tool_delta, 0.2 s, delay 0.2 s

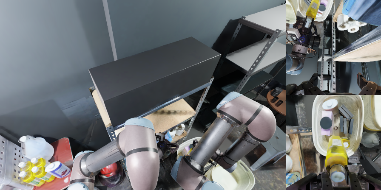R 415 1221 449, -23 97 4, 40 13 -91, 33. L 183 907 431, 65 31 70, -73 0 68, 87. Camera 989, -1 75 66, 100 2 0

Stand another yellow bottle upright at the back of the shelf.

R514441408505500526467 L500500500500500500501
